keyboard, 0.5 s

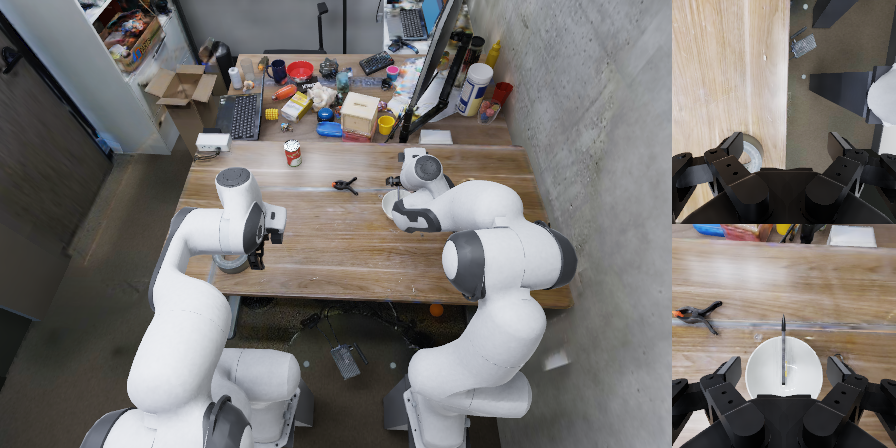R 223 998 766, 0 86 51, 100 0 1, 85. L -224 893 448, -1 100 -3, -3 -3 -100, 85. Camera 1195, -2 86 52, 100 2 0

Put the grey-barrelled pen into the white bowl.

esc
